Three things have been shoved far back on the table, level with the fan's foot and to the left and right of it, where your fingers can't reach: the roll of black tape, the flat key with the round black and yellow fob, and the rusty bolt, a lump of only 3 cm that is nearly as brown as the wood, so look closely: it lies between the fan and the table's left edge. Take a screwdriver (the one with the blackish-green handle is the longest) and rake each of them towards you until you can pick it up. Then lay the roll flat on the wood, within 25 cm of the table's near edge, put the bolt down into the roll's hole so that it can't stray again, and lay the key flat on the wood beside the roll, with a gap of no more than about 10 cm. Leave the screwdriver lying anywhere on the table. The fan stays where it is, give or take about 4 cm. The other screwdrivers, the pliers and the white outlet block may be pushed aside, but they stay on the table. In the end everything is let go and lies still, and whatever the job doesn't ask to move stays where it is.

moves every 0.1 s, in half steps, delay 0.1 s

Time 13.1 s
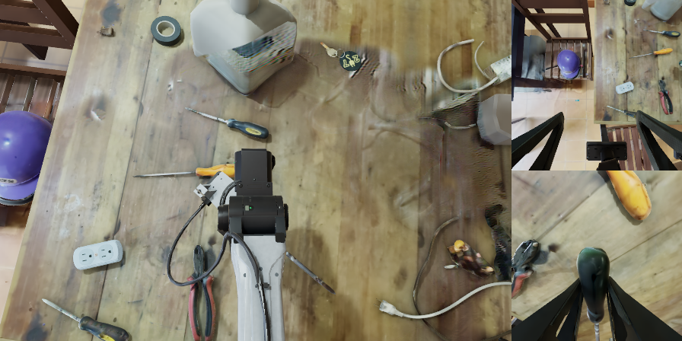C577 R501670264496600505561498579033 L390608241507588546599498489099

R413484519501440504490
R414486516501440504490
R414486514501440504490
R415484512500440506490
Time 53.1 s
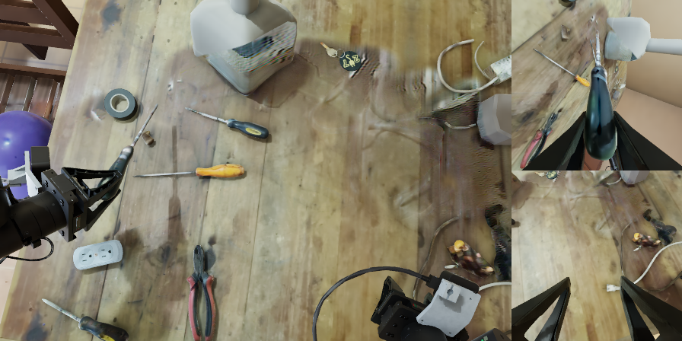C577 R570644233523580555592500461067 L456638276562559551539420545036

L549526501524508532490
L557530499525510534490
L562526501528512537490
L549516506528508530490
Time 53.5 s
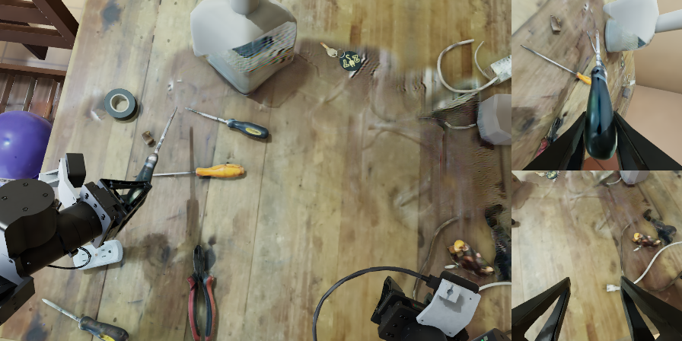C577 R570644233523580555592500461067 L466644273557564551555424535036

L560512506529510532490
L565506508533512533490
L554498514531508527490
L560504508532510529490
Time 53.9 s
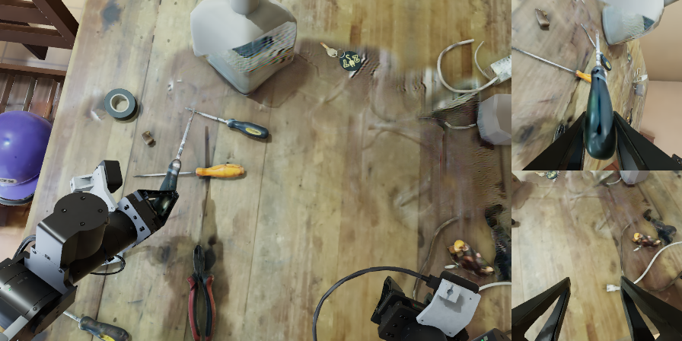C577 R570644233523580555592500461067 L474648271553567552566429524036

L564506507533512533490
L555500512529508528490
L564502507532510531490
L566506506533510533490
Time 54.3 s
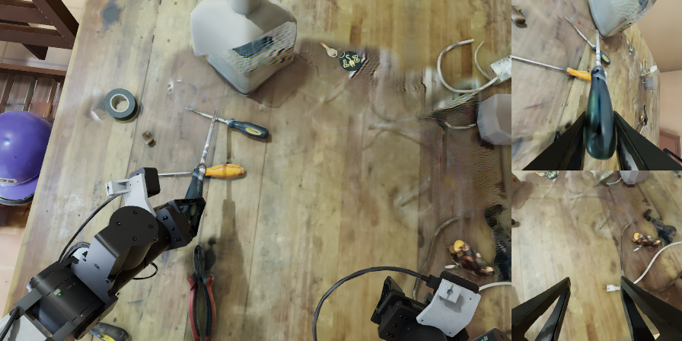C577 R570644233523580555592500461067 L484652269549568555576436512036

L554502508530508530490
L561508504531510531490
L563510503532510535490
L551504507530508530490
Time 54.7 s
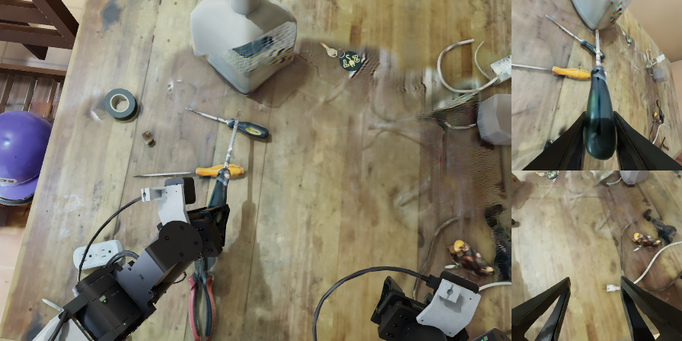C577 R570644233523580555592500461067 L494655268544568559584446498036

L558510500529510532490
L559514498530510536490
L550508503528506530490
L554514497527508535490
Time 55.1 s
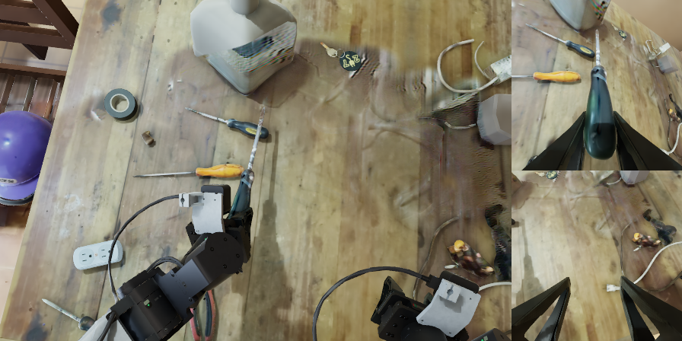C577 R570644233523580555592500461067 L505658267541566563590458486036

L557518492529510539490
L547510500527506535490
L549518495528508537490
L552522492529510540490
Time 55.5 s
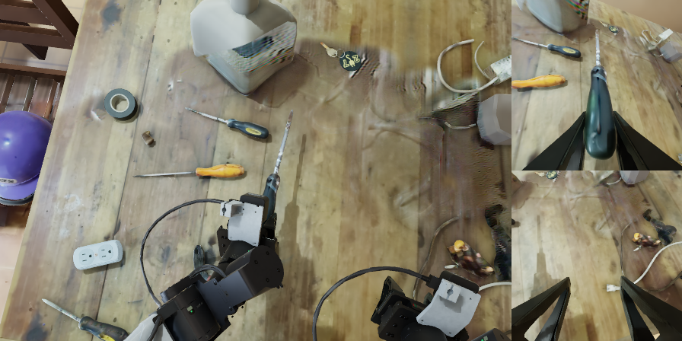C577 R570644233523580555592500461067 L517662264537564567593474474036

L542516498526506535490
L540530494526506535490
L538544493524506536490
L527556499522502530490
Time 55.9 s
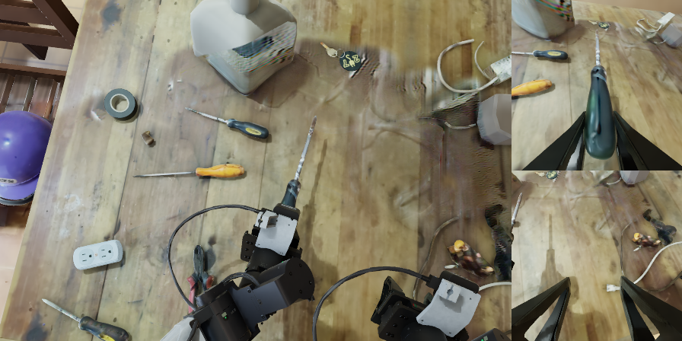C577 R570644233523580555592500461067 L526667263534562571593488465036

L513566500517500524490
L498560501513498519490
L498538505512496510490
L498530505513494506490
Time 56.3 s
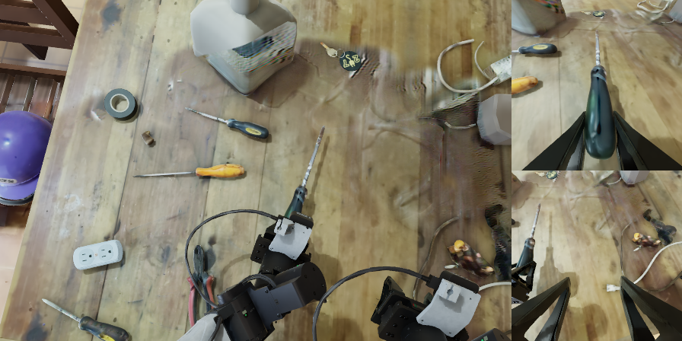C577 R570644233523580555592500461067 L527676262532563571593495463036

L496530506511494507490
L493534505509494507490
L492536503509494507490
L490534502507494508490
